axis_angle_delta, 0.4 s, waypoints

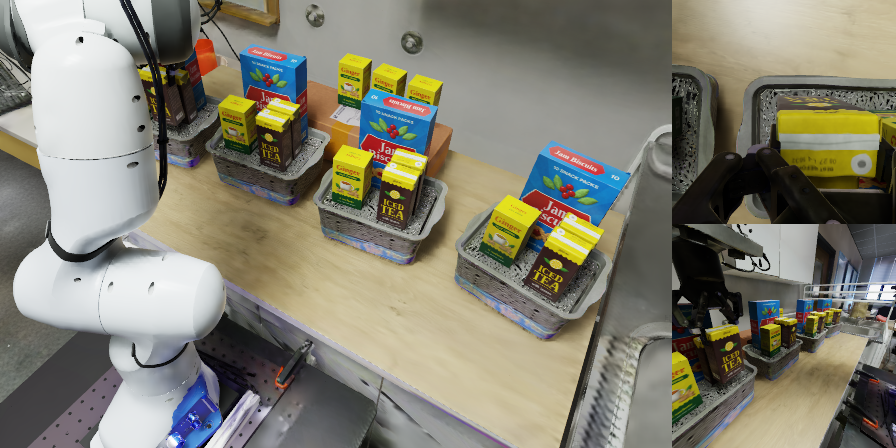R 452 418 227, -18 -3 -98, -18 98 0, 61. Camera -161 -398 790, 59 34 -73, 52 -85 2

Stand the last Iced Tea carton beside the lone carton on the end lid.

position: 0.5 0.2 -1.8; rotation: 0.76 0.63 -0.15 0.4; gripper: 2.2
